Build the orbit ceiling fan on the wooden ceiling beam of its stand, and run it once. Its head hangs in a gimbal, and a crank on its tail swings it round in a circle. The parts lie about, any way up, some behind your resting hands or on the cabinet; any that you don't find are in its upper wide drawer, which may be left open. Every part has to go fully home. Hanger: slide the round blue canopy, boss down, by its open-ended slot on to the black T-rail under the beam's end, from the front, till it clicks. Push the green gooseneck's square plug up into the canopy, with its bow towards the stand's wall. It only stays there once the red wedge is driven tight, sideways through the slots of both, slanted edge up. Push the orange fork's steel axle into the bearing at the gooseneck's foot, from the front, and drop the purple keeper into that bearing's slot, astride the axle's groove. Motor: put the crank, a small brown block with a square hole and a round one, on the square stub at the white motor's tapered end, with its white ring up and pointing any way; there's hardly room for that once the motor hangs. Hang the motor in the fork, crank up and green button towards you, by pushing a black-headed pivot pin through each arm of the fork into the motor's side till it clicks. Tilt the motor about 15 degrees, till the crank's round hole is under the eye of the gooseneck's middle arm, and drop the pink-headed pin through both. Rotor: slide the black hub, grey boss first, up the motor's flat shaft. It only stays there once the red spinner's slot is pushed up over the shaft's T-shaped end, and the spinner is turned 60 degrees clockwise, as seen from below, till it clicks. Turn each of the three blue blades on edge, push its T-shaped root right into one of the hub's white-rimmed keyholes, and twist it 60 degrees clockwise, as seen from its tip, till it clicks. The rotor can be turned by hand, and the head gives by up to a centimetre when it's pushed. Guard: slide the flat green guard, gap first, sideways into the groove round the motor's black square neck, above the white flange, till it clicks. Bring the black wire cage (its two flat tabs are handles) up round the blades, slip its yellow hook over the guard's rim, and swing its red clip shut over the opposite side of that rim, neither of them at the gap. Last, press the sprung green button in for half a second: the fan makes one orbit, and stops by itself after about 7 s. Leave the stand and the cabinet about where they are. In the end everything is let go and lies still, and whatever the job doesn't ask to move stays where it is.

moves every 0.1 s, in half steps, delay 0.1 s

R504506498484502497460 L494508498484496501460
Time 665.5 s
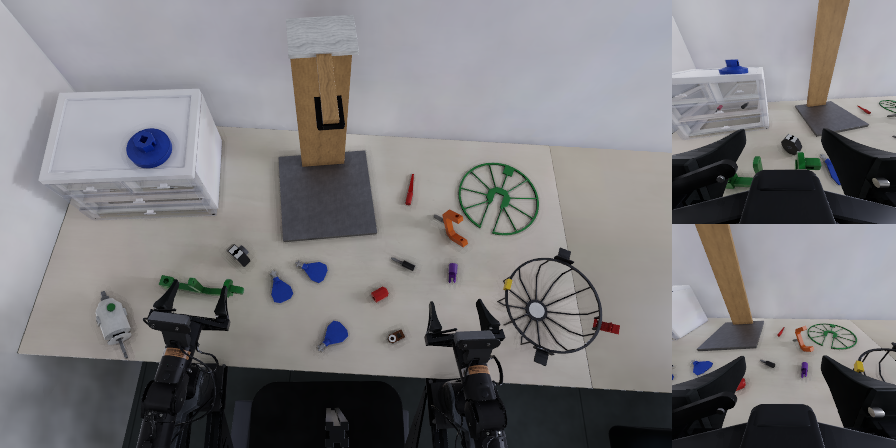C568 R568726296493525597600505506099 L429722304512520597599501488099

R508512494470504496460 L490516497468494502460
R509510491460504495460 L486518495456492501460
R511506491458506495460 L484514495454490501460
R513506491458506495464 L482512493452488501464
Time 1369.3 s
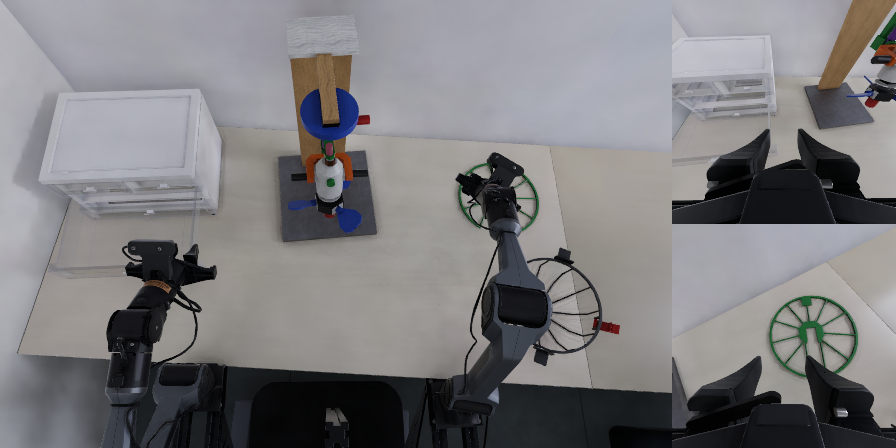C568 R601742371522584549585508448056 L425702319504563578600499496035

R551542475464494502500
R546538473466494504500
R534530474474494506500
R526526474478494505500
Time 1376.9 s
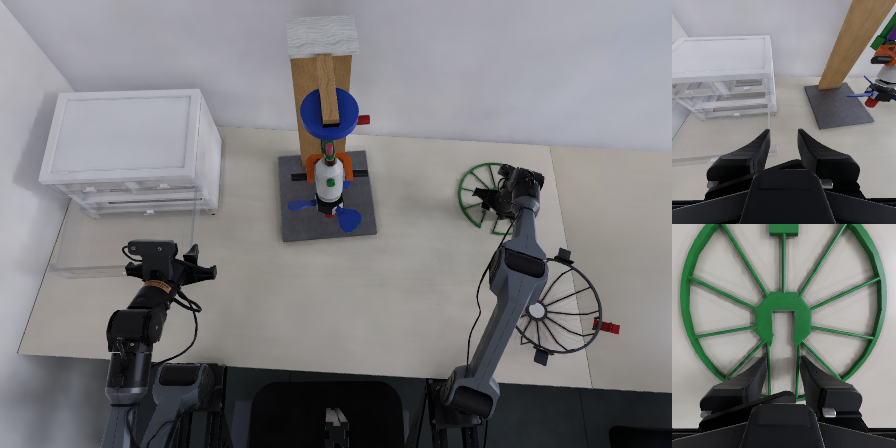C568 R615771368504599509590500456042 L425702319504563578600499496035

R498504498500500500460
R498504498498500500460
R498504498
R498504498
R498504500
R498504500
hold
R498504500
R498504500
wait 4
R498504498
hold
R498496498502500500490
R498488498504500498490
R500480498506500498490
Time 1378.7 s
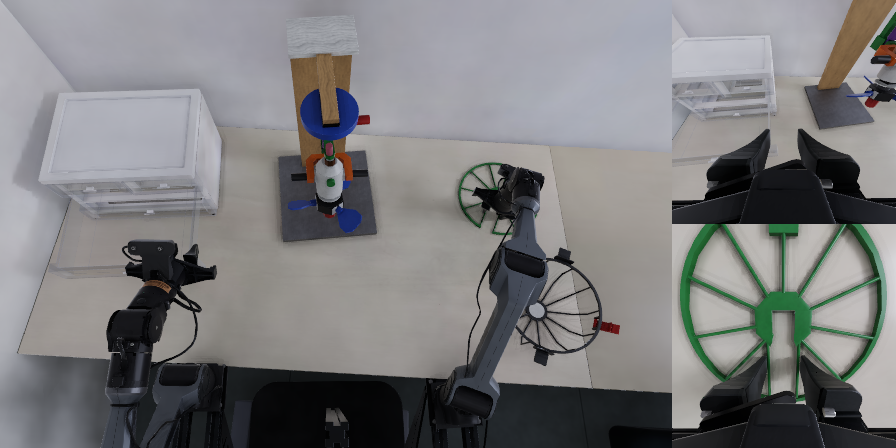C568 R615771368504599510590500456042 L425702319504563578600499496035

R500470498508500496490
R498458502514500493490
R499444508519500491490
R501434514523498489490
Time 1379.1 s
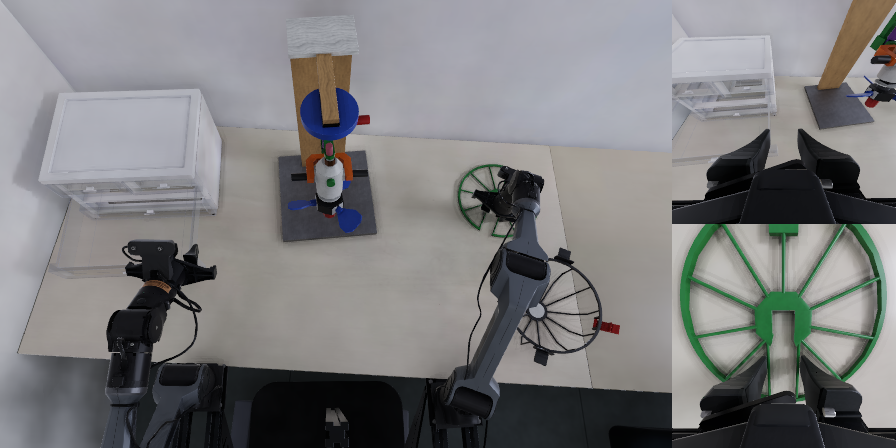C568 R615770366505599511590500455042 L425702319504563578600499496035

R503430514525498486490
R503446512519498489490
R503462512514500493490
R505474510510500495490
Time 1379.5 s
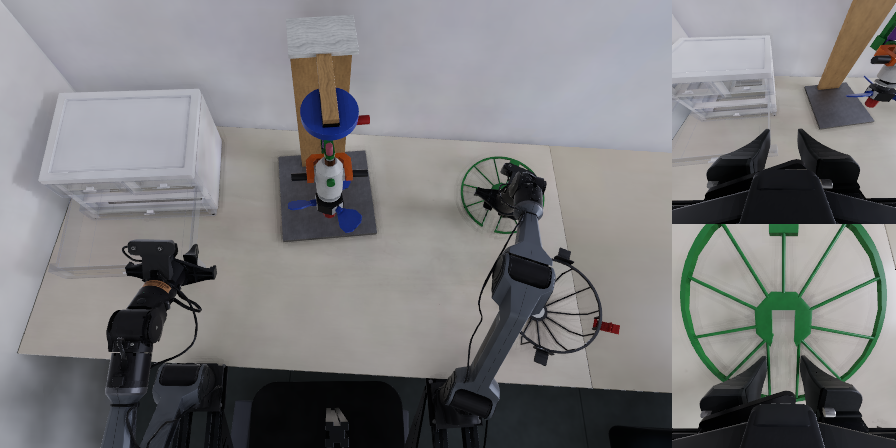C568 R615763367509598519590500456043 L425702319504563578600499496035

R502478508508500496490
R502476508508500496490
R503474510508500496490
R505474510508500496490
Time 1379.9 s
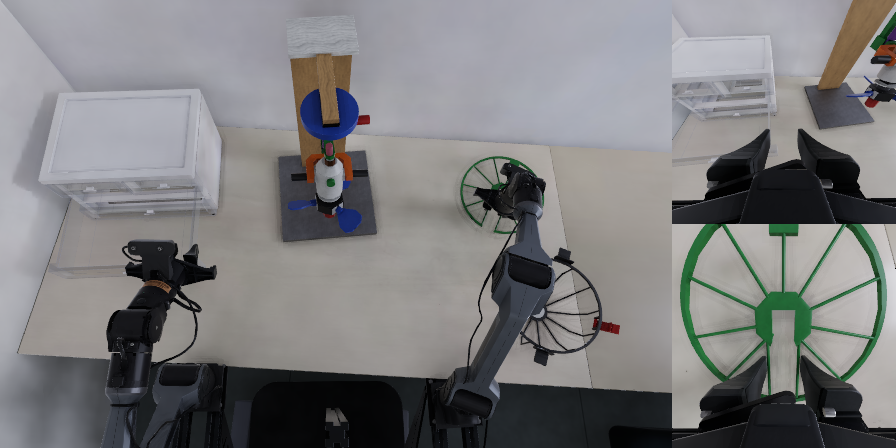C568 R614764367509598519590501456043 L425702319504563578600499496035

R505474510508498496490
R503474510508498496490
R503474510508498496490
R503474510508500496490
R503474510508500496490
R503474510508498496490
R505474510508498496490
R505474510508498496490
R503474510508500496490
R503474510508500496490
R503474510508498496490
R505474510508498496490
R505474510508498496490
R503474510508498496490
R503474510508500496490
R503474510508500496490
R503474510508498496490
R503474510508498496490
R505474510508498496490
R505474510508498496490
R503474510508498496490
R503474510508500496490
R503474510508500496490
R503474510508498496490
R498456498508498496490 L526520498492510497492
R493440488508498496490 L550538495484522493492
R491440489508498496490 L550538493484522493495
R485432487508494494490 L557550488477526491500
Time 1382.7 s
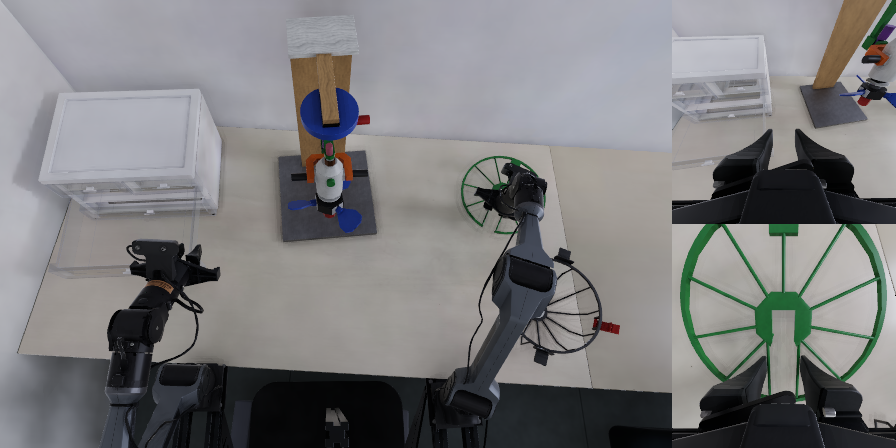C568 R614760366509597520589501455043 L429702319509563577600497491028

R479426483508488494490 L567564482471530490500
R481438485506490494490 L555556483473526492500
R475430488509482491490 L559554478473528492500
R467422486509474489490 L568554474473532490500
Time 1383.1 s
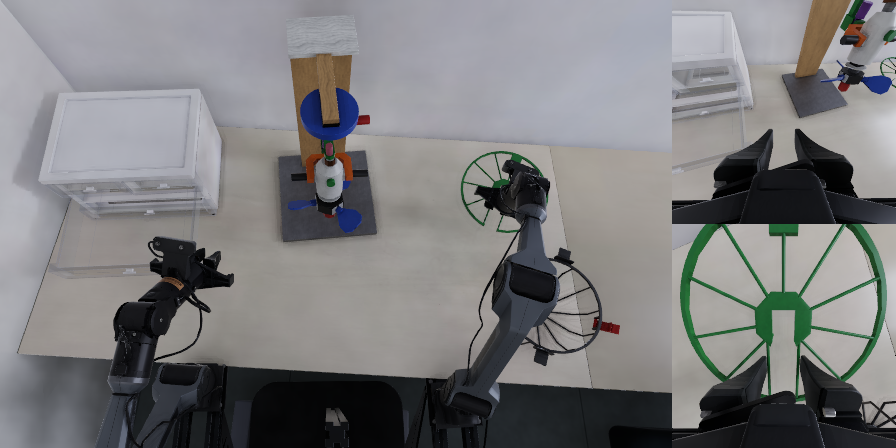C568 R611751363510597523591500459043 L439708317524570568597489477027

R473432490509478489490 L557548476477528491500
R470426494511474487490 L558546472477528489500
R463422490513468485490 L564544470477530487500
R467428490511470487490 L558540470479528487500
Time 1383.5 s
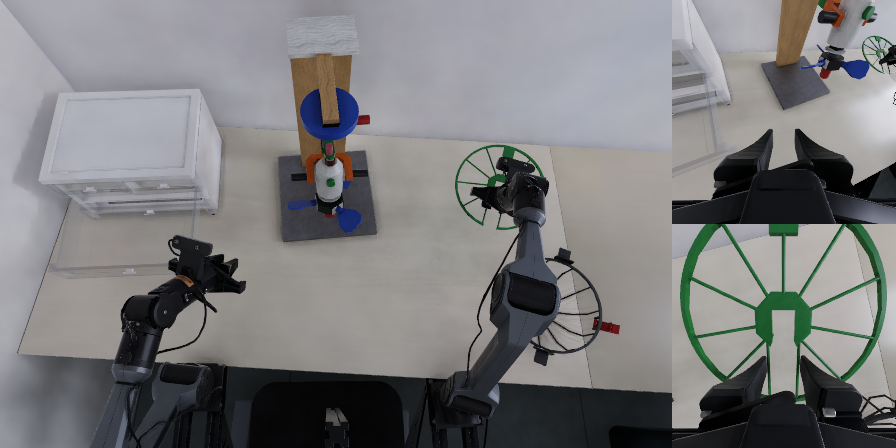C568 R605742361511595528596497473043 L448713314538573557591481464027

R465422488515468485490 L560538466479530485500
R461418486515464483490 L568536462479534483500
R465430488515470485490 L558532464481530487500
R463426486517468483490 L562526462481530485500
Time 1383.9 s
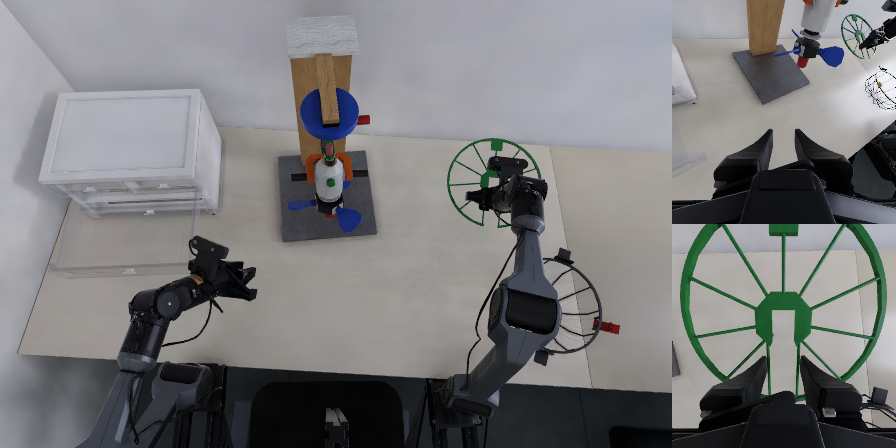C568 R599732359511593535599492490043 L457717311552573545583471452027

R461422480519466481490 L567524458481532481500
R469434484515470483490 L558522462481528483500
R467430482517468483490 L562518458483530481500
R462426476519466481490 L567512454483532477500
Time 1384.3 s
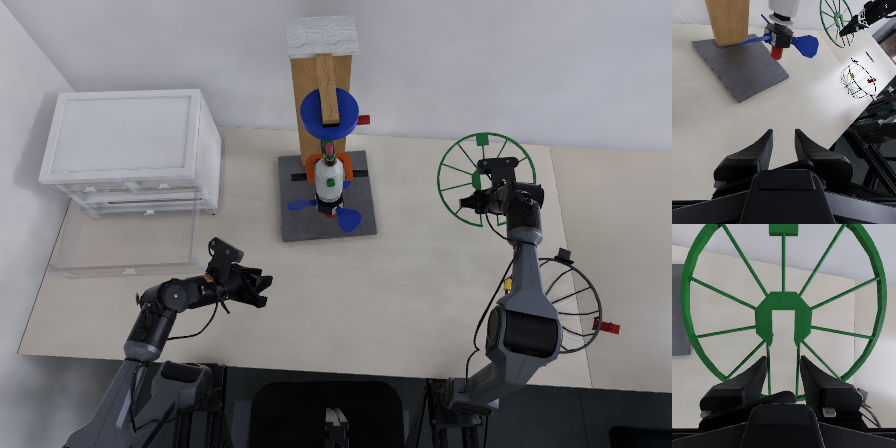C568 R593724356511590541599486506043 L466718307564570533572460443027

R471438480517472483490 L556512460485528481500
R466436476519468481490 L560506458487530477500
R460436470519464479490 L567500454486532471500
R454436465521458477490 L575492451488534465500
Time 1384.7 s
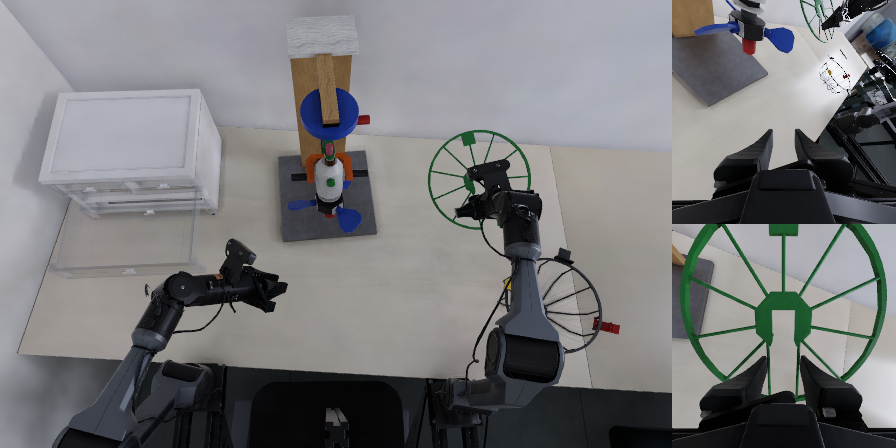C568 R588717351510587548596478520043 L474718304574564522560451437027

R450436465520456475490 L577484453488534461500
R450444469518454475490 L574476459491530456500
R450450471519454477490 L572470463493528454500
R448458475517454477490 L548480471494520466500
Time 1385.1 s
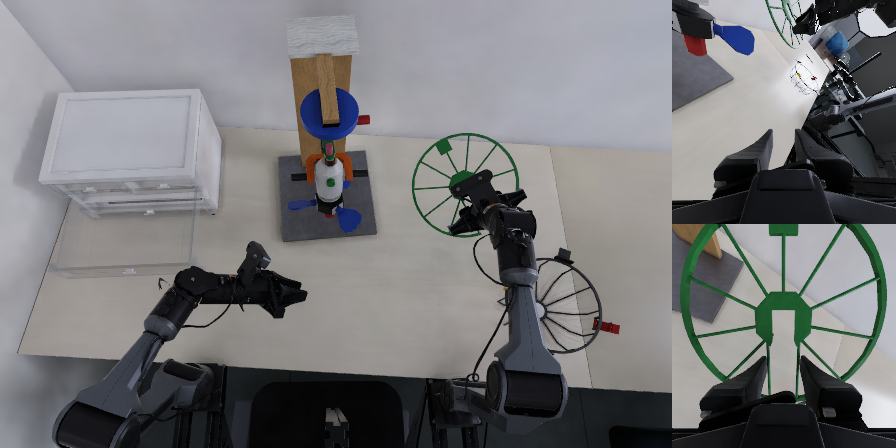C568 R579710345507583555585466540043 L486714299588547508538438431027

R444464477517454477490 L525490478495512482500
R441472482515454477490 L511500481494508492500
R443478484513454479490 L507504482494508496500
R445482483513454479490 L505506482494508496500
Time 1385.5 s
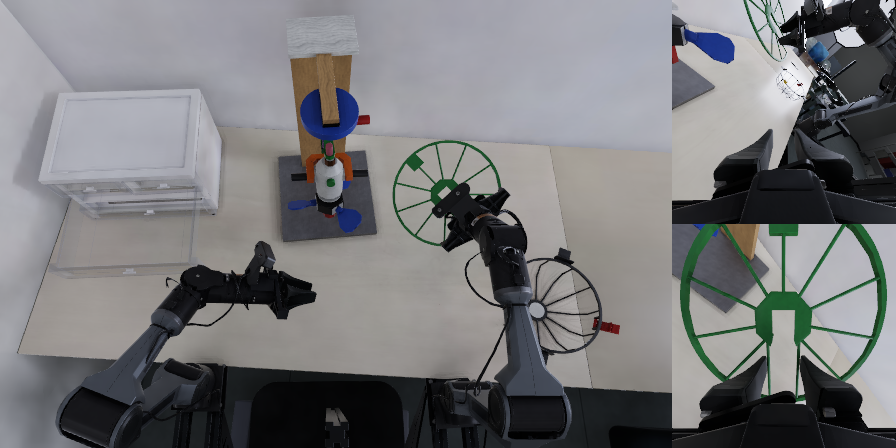C568 R569707341501580560564454561043 L490712298593538504530435430027

R445484481515454479490 L505506482494508496500
R445484479517454479490 L505506482494506496500
R444484477517454479490 L505506484494506498500
R446484477517456479490 L503506484494506498500
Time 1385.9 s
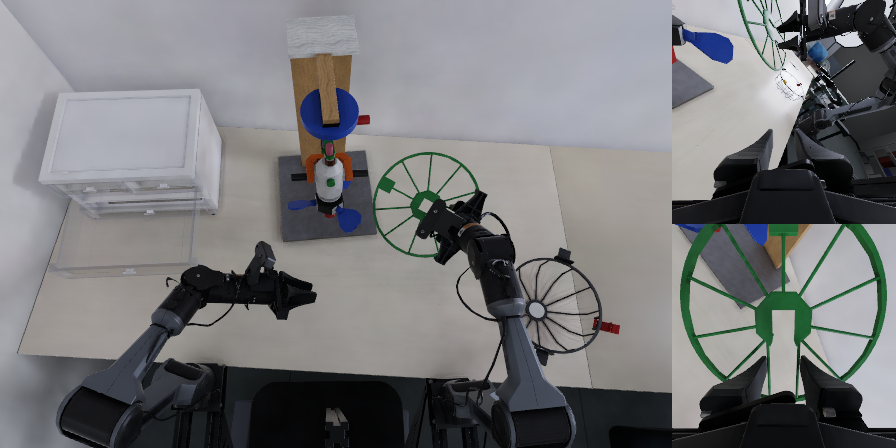C568 R560707337494578562540445574043 L490712298593537504529435430027

R446486477517456481490 L503506484494506498500
R448486475517456481490 L503506484494506498500
R450486473517456481490 L503506484494506498500
R450486471519454481490 L503506484494506498500
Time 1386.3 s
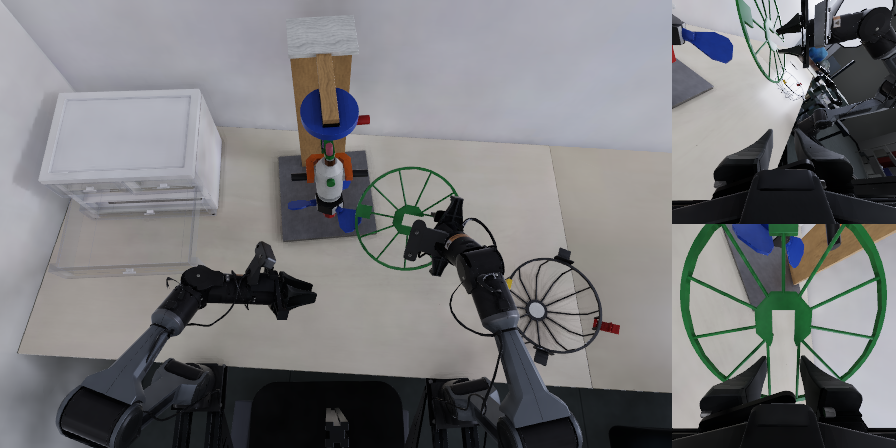C568 R552708333487577563513439578043 L490712298593537504529435430027

R452486471519456481490 L503504486494506498500
R452488471519456481490 L503504490496504498500
R454488469519456483490 L502502494
R456488469521456483490 L502502496
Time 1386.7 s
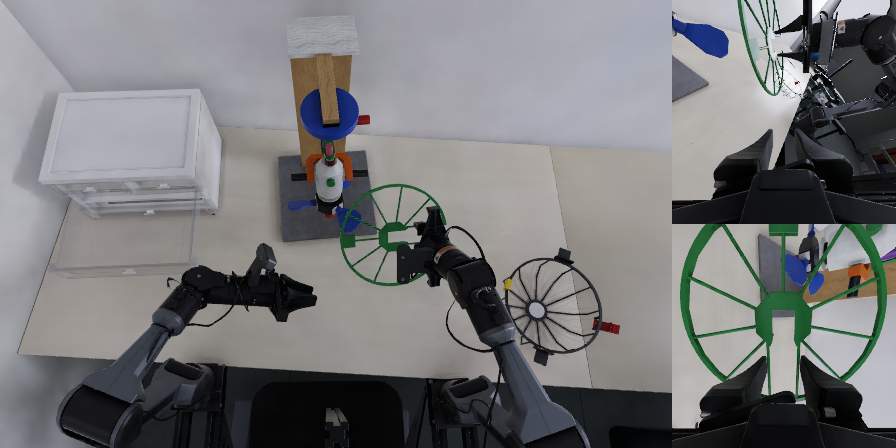C568 R544709327480575563486435574043 L491712296593537501527434430027

R458490467521456483490
R471488478517470489490
R475488480517474491490
R475486480518476493490
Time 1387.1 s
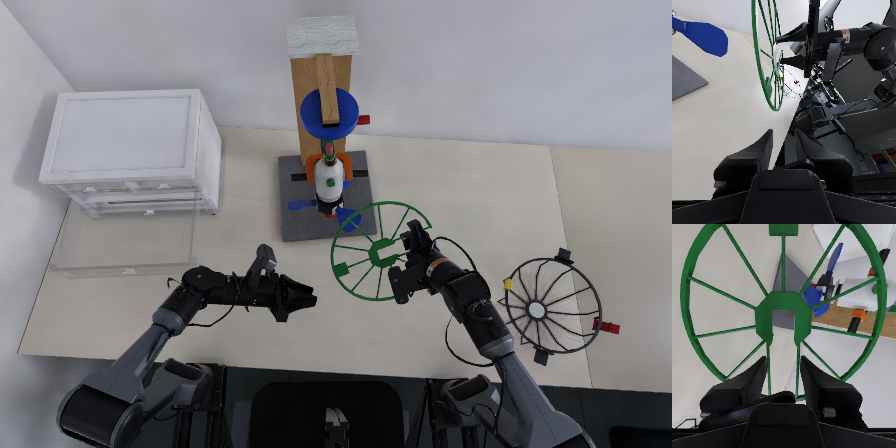C568 R539710323474574562465433565043 L491712296593537501527433430027

R475488480518474493490
R483486487514482495490
R487486489514484495490
R485486489512486497490
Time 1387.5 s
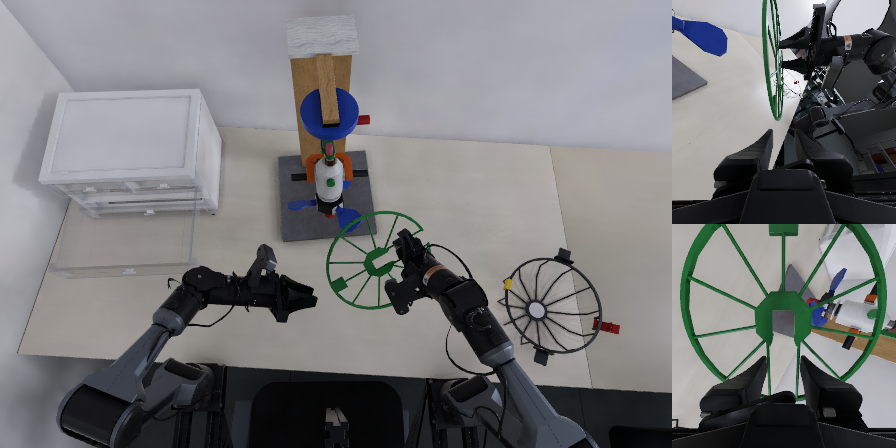C568 R536710320471573562455432558043 L491712296593537501527433431027

R485486487512484497490
R485486487512484497490
R485486487514484497490
R485488489512486499490
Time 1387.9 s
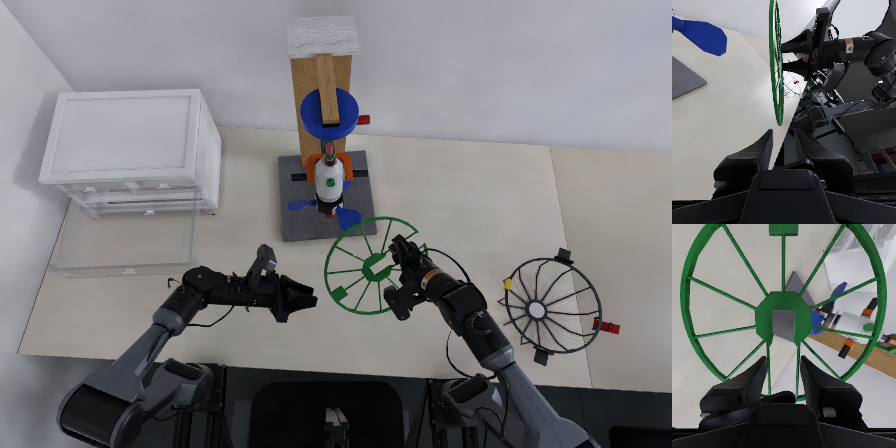C568 R534710318468572561447433552043 L491712296593536500527433431027

R490486493510492501490
R494486496508496503490
R496484498508498505490
R498486500508500505490
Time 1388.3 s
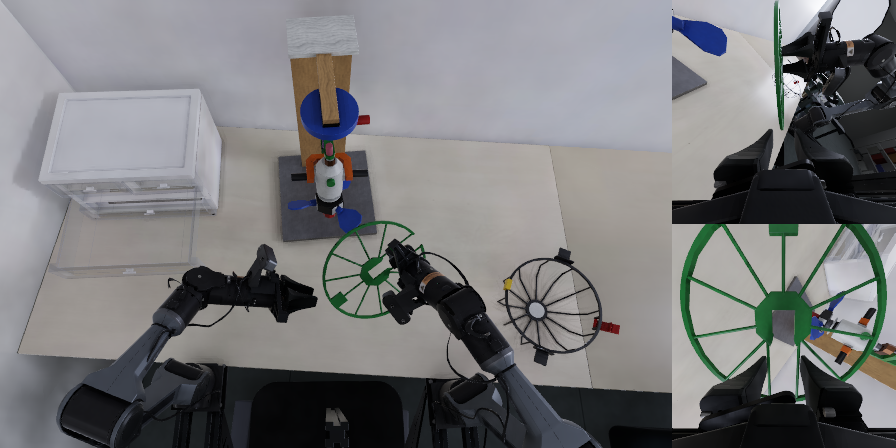C568 R533710317467572561444433548043 L491712296593536500527433431027

R498486500508500505490
R498484500506500506490
R498484500506500504490
R498484500506500504490
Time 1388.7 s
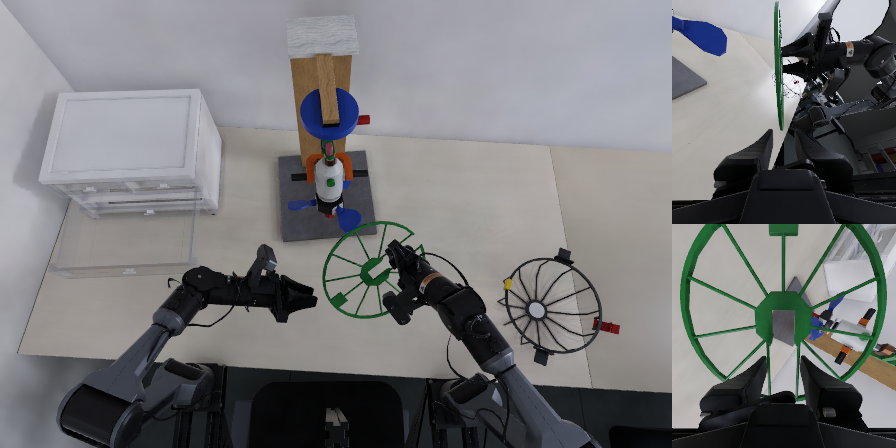C568 R533711317466572561444433548043 L491712296593536500527433431027

R498484500506500504490
R498484500506500506490
R498484500506500506490
R498484500506500504490
R498484500506500504490
R498484500506500504490 L516510499
R498484500506502506490 L532520498498498498500
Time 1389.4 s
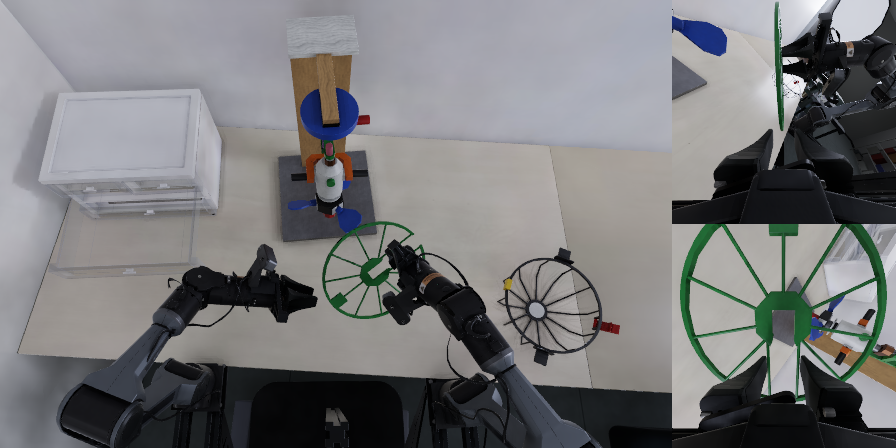C568 R533711317466572561444433548043 L492713295593536499526433430027

R498484500506502506490 L540526501
R498484500506500506490 L539526508498494500500
R500484502506500504490 L527518510
R500484502506500504490 L523514511
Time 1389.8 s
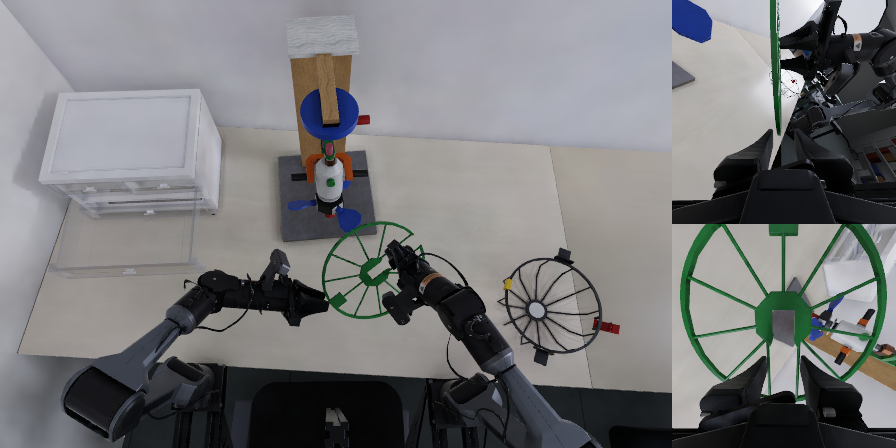C568 R533711317466572561444432548043 L498716294594535498525431432027

R498484500506500504490 L523512509
R498484500506500504490 L521512509
R500484500506500504490 L515506509
R500484502506502506490 L513504509
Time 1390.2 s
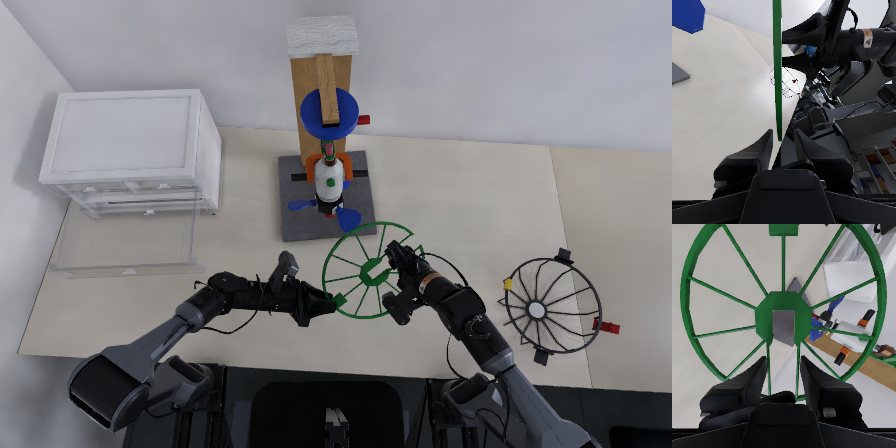C568 R533711317466572561444433548043 L501718294594535499525430433027

R500484502506502504490 L515504509
R500484500506500504490 L517504511
R500484502506500506490 L517504513
R500484502506500504490 L515500513
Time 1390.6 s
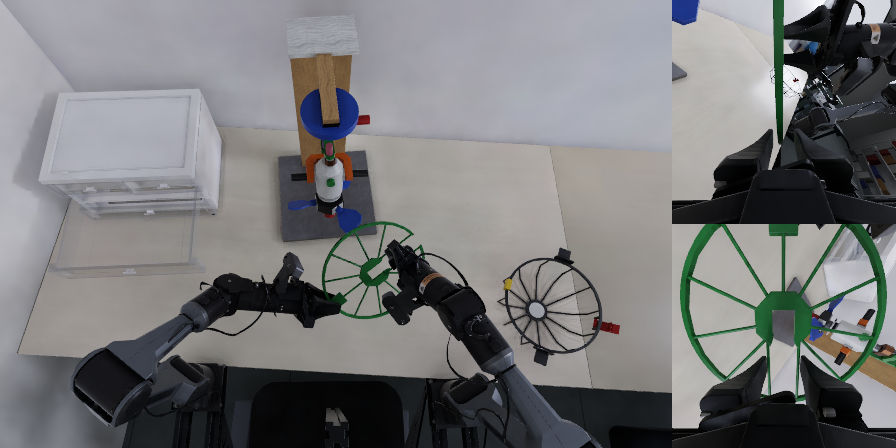C568 R533711317466572561444433548043 L503720294593536498526430433027

R498484500506500504490 L509496513
R500484502506502506490 L505494512
R500484502506502506490 L503494512
R500484502506502506490 L503494512
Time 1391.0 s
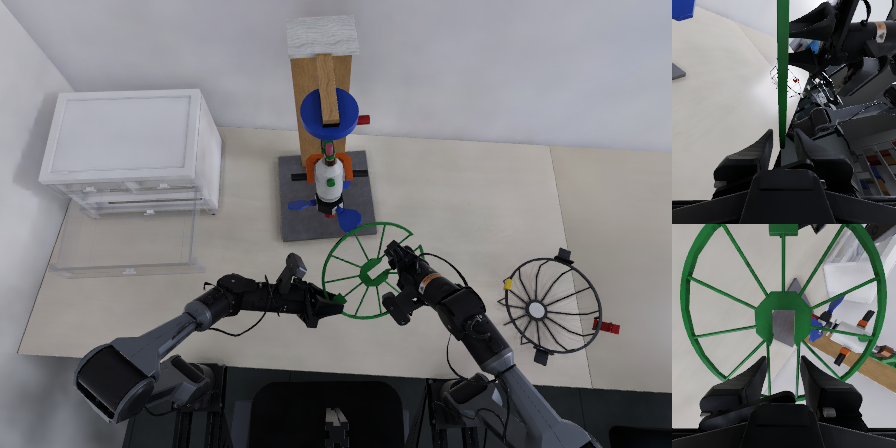C568 R533711317466572561443433547043 L505720294593536499526430433027

R500484502506502504490 L503494512
R500484502506502504490 L503494512
R500484502506502506490 L503494512
R500484502506502504490 L501494510
R500484500506500504490 L500496506
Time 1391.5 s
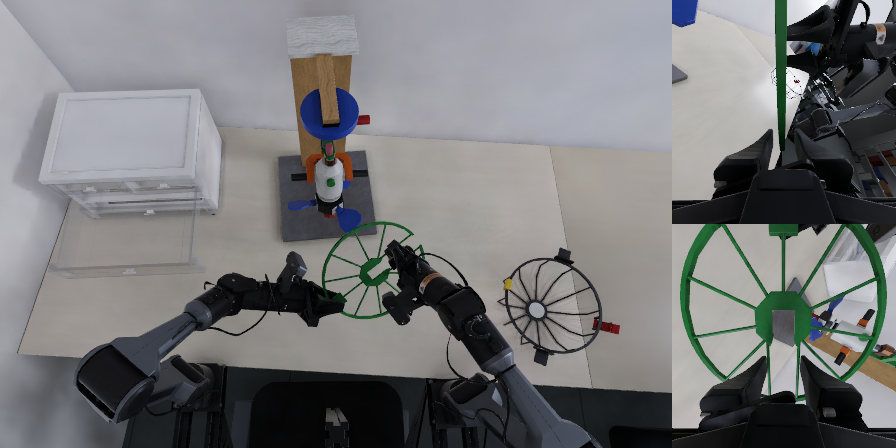C568 R533711317466572561444432548043 L505720295593536500526431433027

R500484502506500504490
R500484502506500504490
R500484500506500504490
R498484500506500504490
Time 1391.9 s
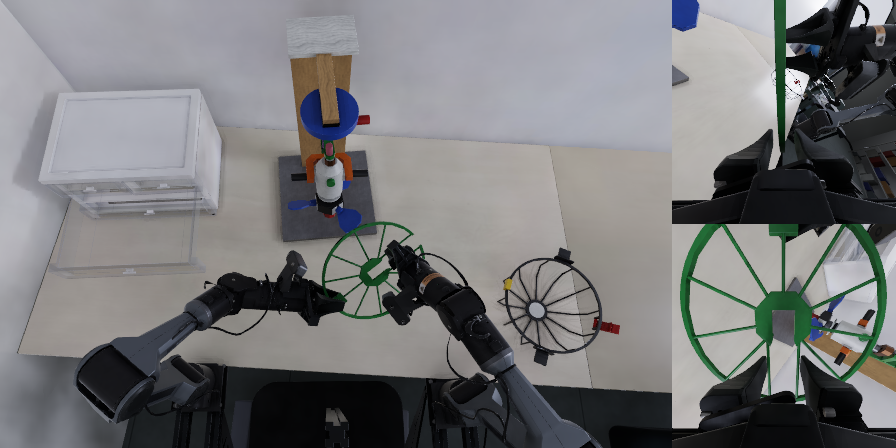C568 R533711317466572561444433548043 L505720295593536500527431432027

R498484500506500504490 L500500500500500500474
R500484500506500506490 L500500500500500500474
R500484502506502506490 L500500500500500500489
R498484500506500504490
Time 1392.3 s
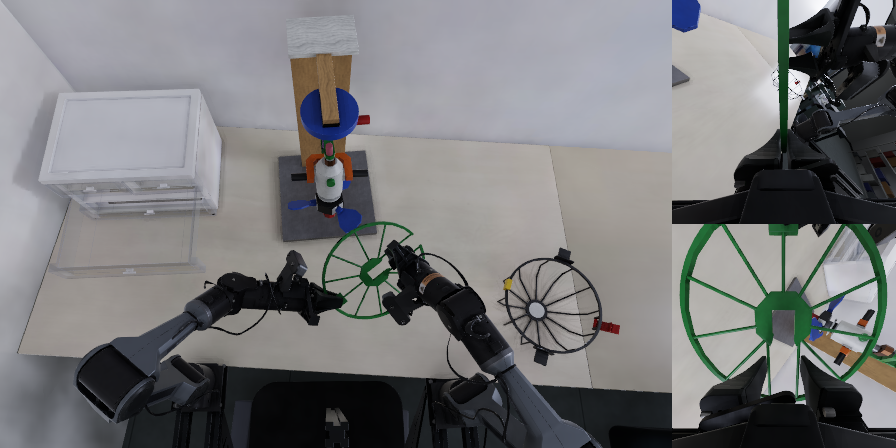C568 R533711317466571561444432548043 L505720295593536500527431432005

R498484500506500504490
R500484502506502504490
R500484502506502506490
R500484500506502506490
R500484500506502506490
R500484502506502506490
R500484502506502506490
R500484500506502506490
R500484500506500504490
R500484500506502504490
R500484500506502504490
R500484500506502506490
R500486502504502506490
R500486502504502506490
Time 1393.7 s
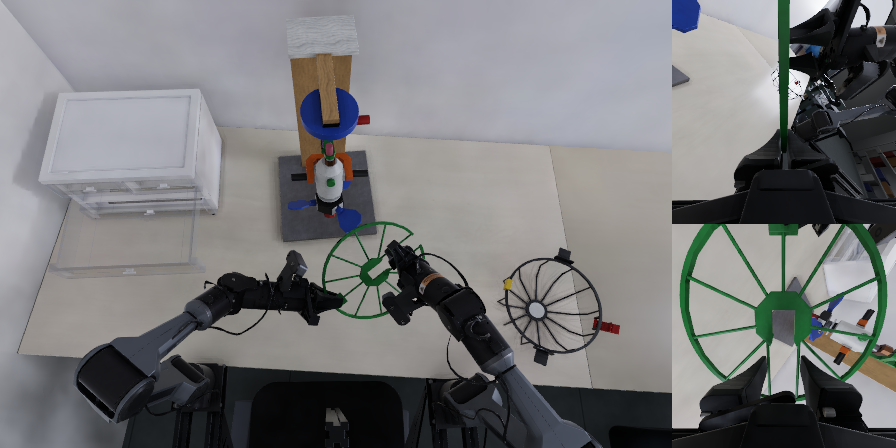C568 R533710317466571561444432547043 L505720295593536501527431432005

R498486500506500504490
R498486500506500504518
R498486500506500506518
R500486502506502506514
R500486502506500504500
R500486500504500504500
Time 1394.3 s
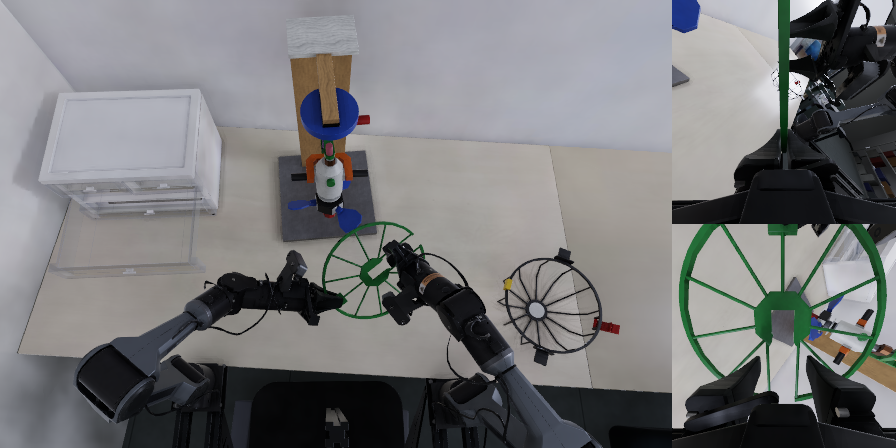C568 R533710317466571562444432547058 L505720295593536501527432432005

R500486500504500504500
R500486500506500504500
R500486500506502504500
R500486500504502504500
R506480494504502504500
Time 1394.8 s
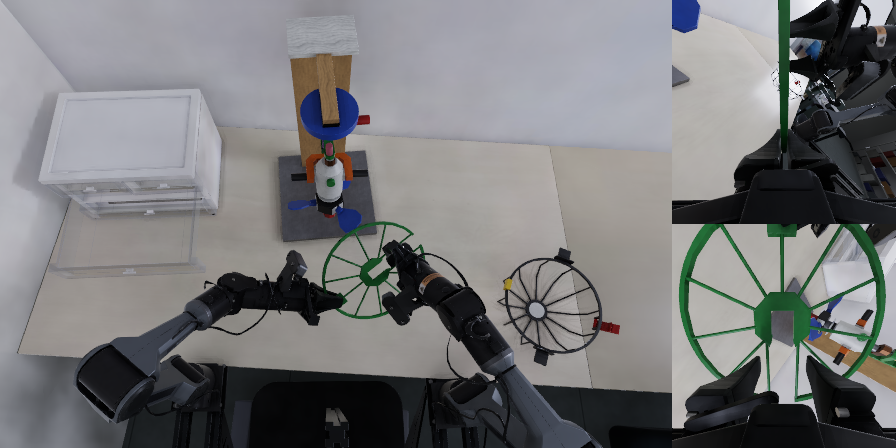C568 R533710317466571562444432548058 L505720295593536501527432432005

R509472487506500504500
R516460475506500504500
R520450467
R522442465504504506500
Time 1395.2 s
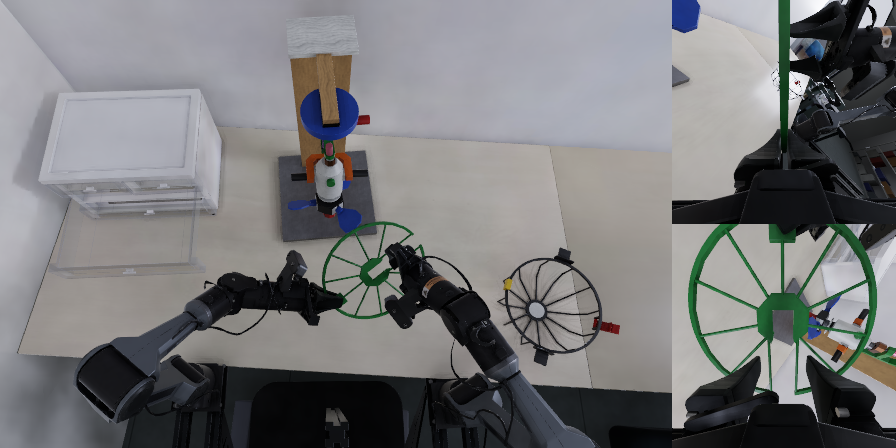C568 R534707313465570562444432547058 L505720295593536501527432432005

R522436467502506508500
R517432477503514518500 L505496486499492512497
R511430485502520526500 L510492469499484522497
R506426496502526536500 L508490467489474523497
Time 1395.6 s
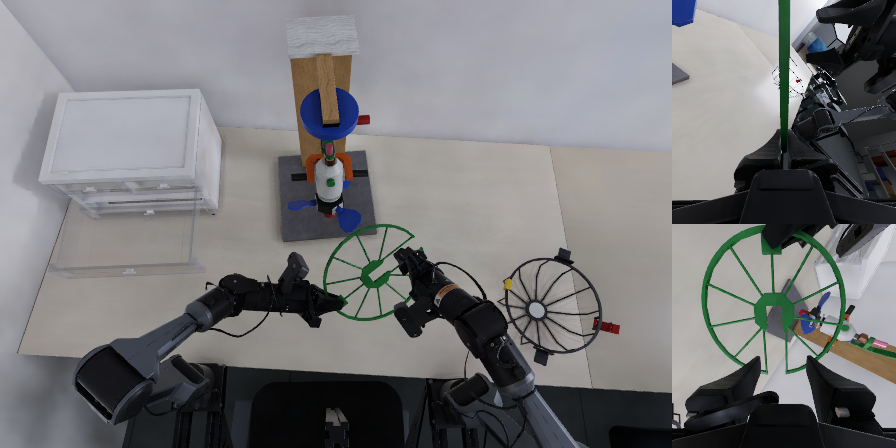C568 R537698310465568564451428549058 L506720292591542502532433433005

R502422502503528542500 L502488474481466515497
R502418504501530544500 L497488480474460506497
R502418504501530546500 L493484482472458500497
R502416502501528546500 L489480487472458494497
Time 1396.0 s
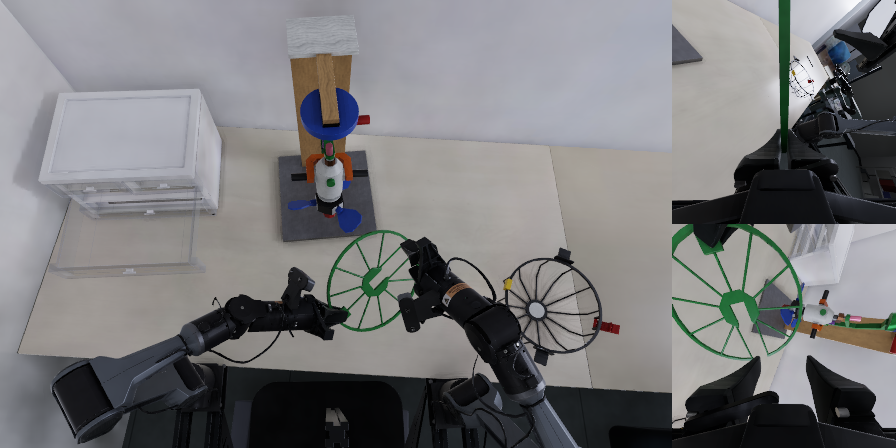C568 R536688311462562569472422555058 L507719288587549511546430446005

R504418500501528546500 L485480487469458490497
R504416498501526548500 L483474491471460486497
R506418496499526548500 L482470493473460482497
R507416492499524550500 L480466495473462478497
